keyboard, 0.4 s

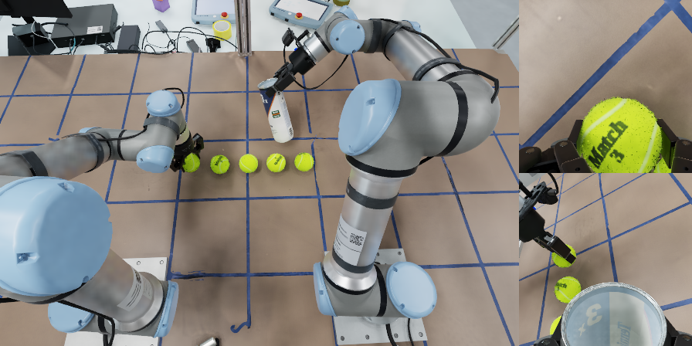R 34 696 644, -73 61 -31, 3 48 87, 74. L -232 837 448, 0 100 0, 68 0 74, 64. Camera 888, 1 90 44, 100 -1 0

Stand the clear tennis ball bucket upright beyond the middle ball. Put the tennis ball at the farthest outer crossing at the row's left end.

R> a36 r24 s32 i12 q6 j10 x40 L> x40
